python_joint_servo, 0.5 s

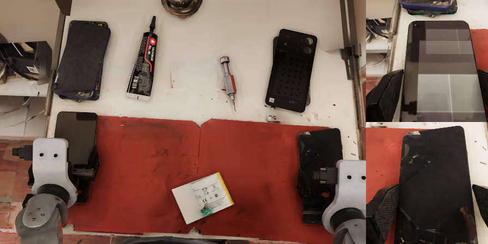R joints 11 -13 -25 -51 10 76 23, 219 -235 20, 74 2 -67, 1 -100 -1, 75. L joints 5 5 11 -55 10 77 -22, 245 196 22, 78 1 -62, 0 -100 -2, 73. Camera 97 -1 676, 30 1 -95, 4 -100 0
right.servo_j([0.190, -0.234, -0.436, -0.895, 0.172, 1.333, 0.396])
right.gripper.move(0.075)
left.servo_j([0.093, 0.096, 0.194, -0.959, 0.173, 1.351, -0.390])
left.gripper.move(0.073)

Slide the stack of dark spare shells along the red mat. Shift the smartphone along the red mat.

right.servo_j([0.261, -0.241, -0.427, -0.866, 0.238, 1.235, 0.352])
right.gripper.move(0.064)
left.servo_j([0.158, 0.076, 0.208, -0.935, 0.155, 1.266, -0.407])
left.gripper.move(0.061)
